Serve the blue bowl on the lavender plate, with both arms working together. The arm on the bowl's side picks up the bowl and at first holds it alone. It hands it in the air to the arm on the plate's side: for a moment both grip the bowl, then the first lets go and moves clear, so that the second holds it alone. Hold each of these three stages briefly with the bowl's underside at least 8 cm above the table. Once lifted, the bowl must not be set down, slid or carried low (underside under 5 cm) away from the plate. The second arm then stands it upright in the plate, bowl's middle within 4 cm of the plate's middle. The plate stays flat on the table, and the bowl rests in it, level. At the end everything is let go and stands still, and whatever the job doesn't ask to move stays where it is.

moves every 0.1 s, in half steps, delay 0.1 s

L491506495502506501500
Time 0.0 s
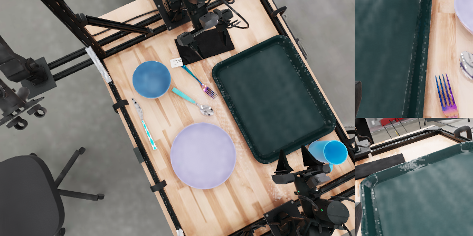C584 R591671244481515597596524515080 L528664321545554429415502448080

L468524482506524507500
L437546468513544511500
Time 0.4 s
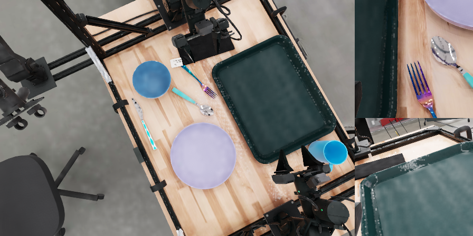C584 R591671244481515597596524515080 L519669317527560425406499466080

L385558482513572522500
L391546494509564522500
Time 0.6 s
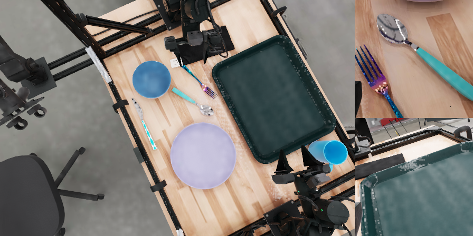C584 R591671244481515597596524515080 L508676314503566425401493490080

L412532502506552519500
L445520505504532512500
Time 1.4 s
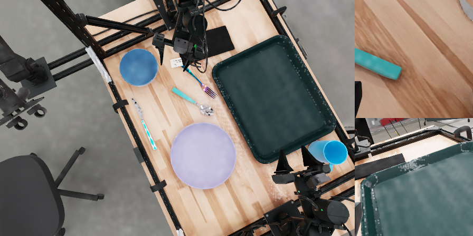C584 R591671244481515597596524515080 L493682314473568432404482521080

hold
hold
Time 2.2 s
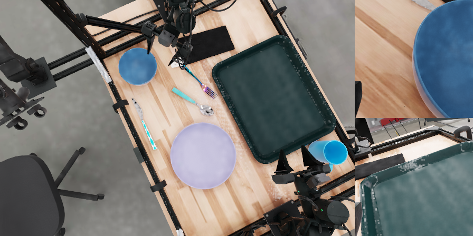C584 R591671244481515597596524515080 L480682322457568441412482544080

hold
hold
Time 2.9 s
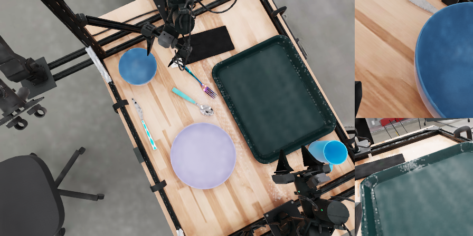C584 R591671244481515597596524515080 L480683320457568440412482544080

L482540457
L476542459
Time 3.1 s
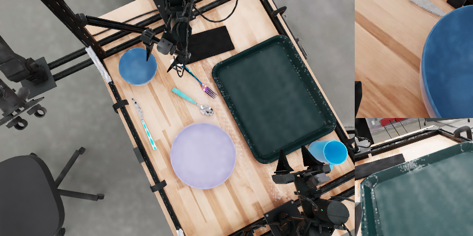C584 R591671244481515597596524515080 L478687316457568441412482544080

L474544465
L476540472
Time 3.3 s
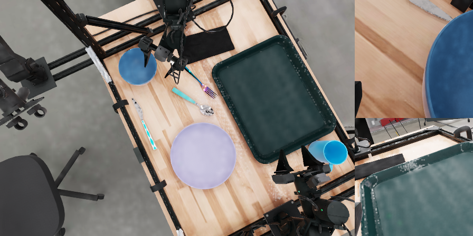C584 R591671244481515597596524515080 L476691312457568441412482544080

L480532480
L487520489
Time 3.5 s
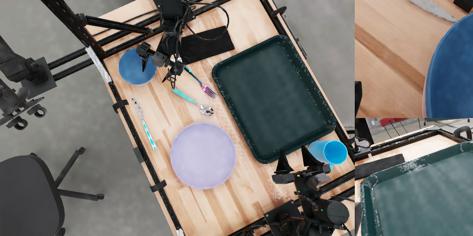C584 R591671244481515597596524515080 L473695310457568441412482544080

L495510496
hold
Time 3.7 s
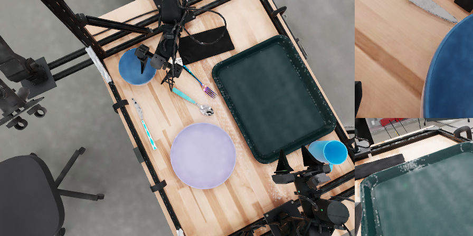C584 R591671244481515597596524515080 L472696309457568441412482544080

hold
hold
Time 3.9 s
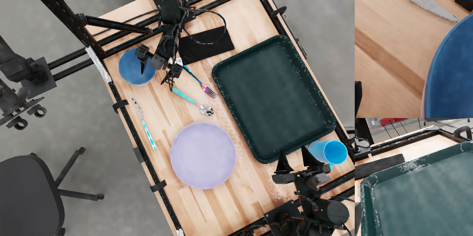C584 R591671244481515597596524515080 L472697309457568441412482544080

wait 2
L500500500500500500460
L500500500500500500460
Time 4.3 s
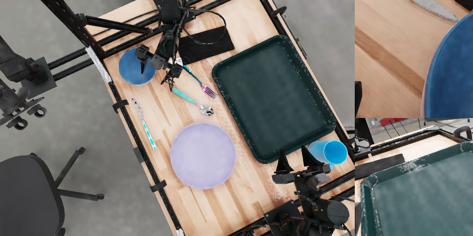C584 R591671244481515597596524515080 L472697309457568441412482543074

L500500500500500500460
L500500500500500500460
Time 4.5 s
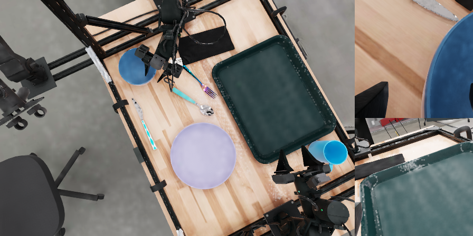C584 R591671244481515597596524515080 L472697309457568441412482543042

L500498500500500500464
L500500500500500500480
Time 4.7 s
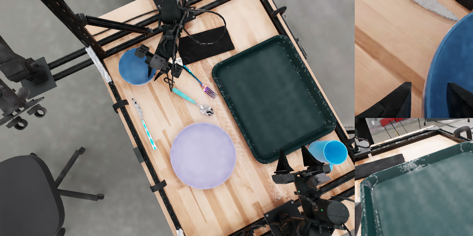C584 R591671244481515597596524515080 L472697309457568441412482543014

L500500500500500500493
L500500500500500500492
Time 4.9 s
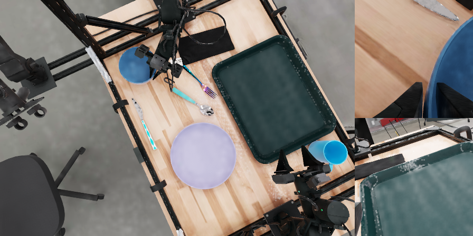C584 R591671244481515597596524515080 L472697309457568441412482543008

L500500500500500500492
L500488500
L500476500
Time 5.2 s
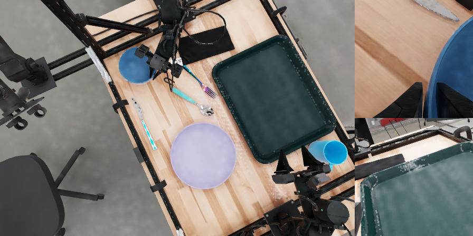C584 R591671244481515597596524515080 L472696309457568441412482543008

L498468499
L498472499
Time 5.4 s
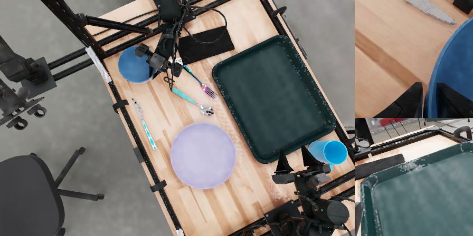C584 R591671244481515597596524515080 L472694309457569441412482543008

L501472498
L501470498
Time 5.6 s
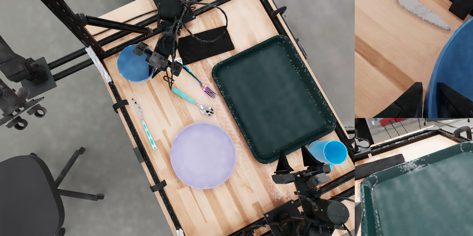C584 R591671244481515597596524515080 L472691309457569441412482543008

L501468498
L497474501
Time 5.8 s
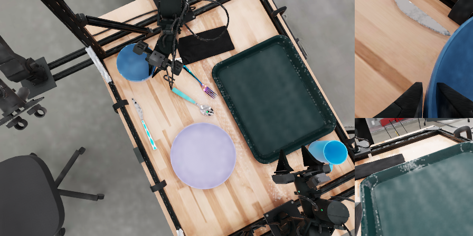C584 R591671244481515597596524515080 L472688309457569441412482543008

L498472499
L498468499
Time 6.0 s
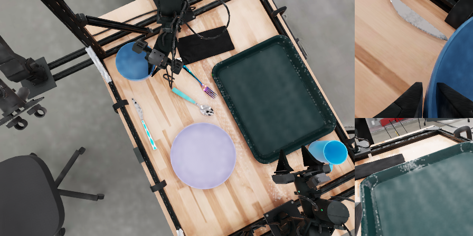C584 R591671244481515597596524515080 L472686309457569441412482543008

L501468498
L500474500
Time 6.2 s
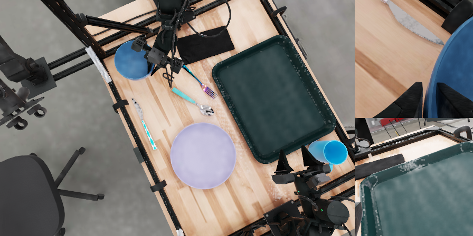C584 R591671244481515597596524515080 L472683309457569441412482543008

L499484497
L499494497
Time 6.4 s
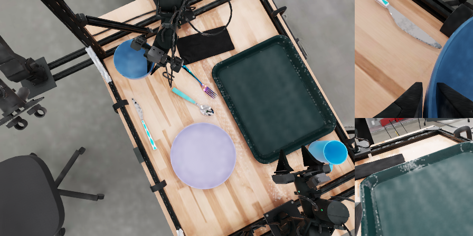C584 R591671244481515597596524515080 L472681309457569441412482543008

L500496500
hold
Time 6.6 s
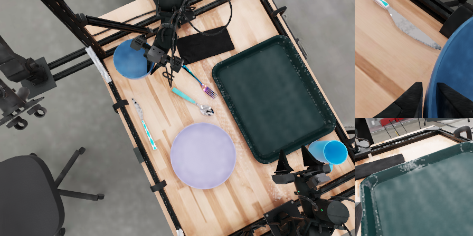C584 R591671244481515597596524515080 L472680309457569441412482543008

hold
hold
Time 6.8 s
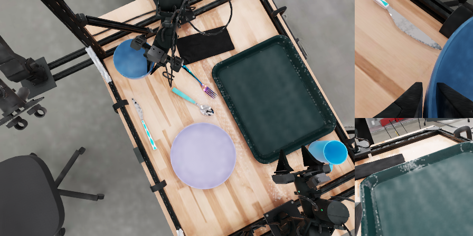C584 R591671244481515597596524515080 L472680309457569441412482543008

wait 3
L508496490502494501493
L529488466504480499493
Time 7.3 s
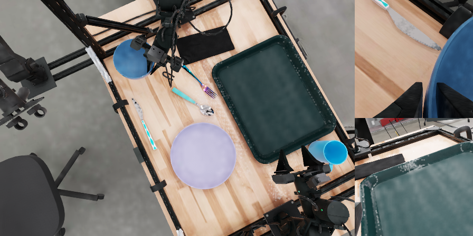C584 R591671244481515597596524515080 L472680308457568441412482543008

L562478435507458498493
L592468410507438498493
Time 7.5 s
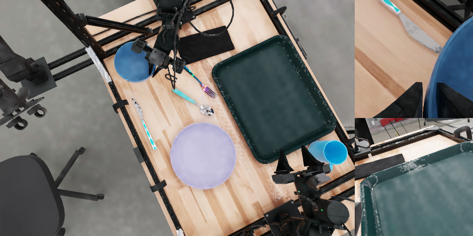C584 R591671244481515597596524515080 L476678304463570439408482535008

L623462396507424498493
L644460391504416499493
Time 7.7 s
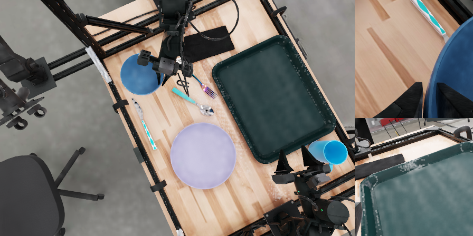C584 R591671244481515597596524515080 L486675294478571434402482512008

L660462399501412498493
L666466412496412499493
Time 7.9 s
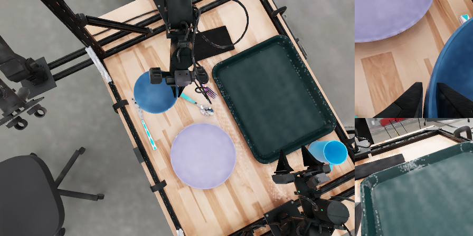C584 R591671244481515597596524515080 L501671283499573431403483483008

L660472431494418500493
L640478449492428499493
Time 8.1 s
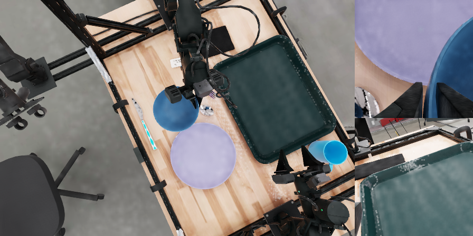C584 R591671244481515597596524515080 L518668274521572433412483455008

L610486468494446498493
L568492484496468499493
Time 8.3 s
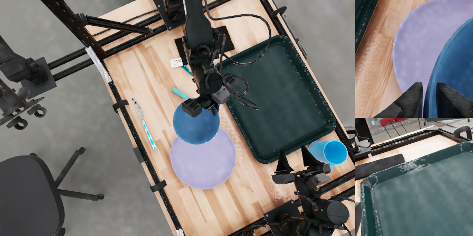C584 R591671244481515597596524515080 L531667269536570438425482436008

L528498493498488499493
L505500498
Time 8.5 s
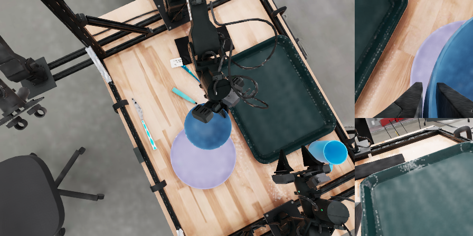C584 R591671244481515597596524515080 L537666268542569441431482430008

hold
hold
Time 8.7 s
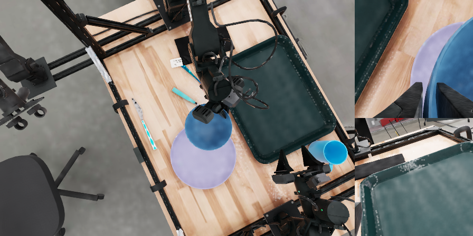C584 R591671244481515597596524515080 L537666268542569441431482430008

hold
R497498501
R489492507496496499500
R478482513492492497500
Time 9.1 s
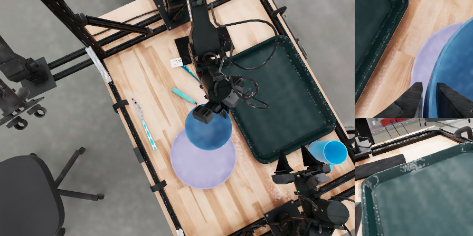C584 R591670244480515597596524516080 L537666268542569441431482429008

R468474518491490495500
R456472522488486493500
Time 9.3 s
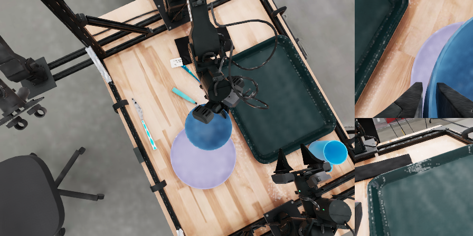C584 R588667245477517596596523519080 L537666268542569441431482430008

R444466524484484490500
R433460525483480487500
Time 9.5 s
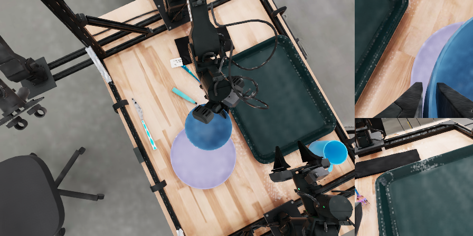C584 R583664247473522594595521523080 L537666268542569441431482429008

R422462522480478484500
R412460519481476482500
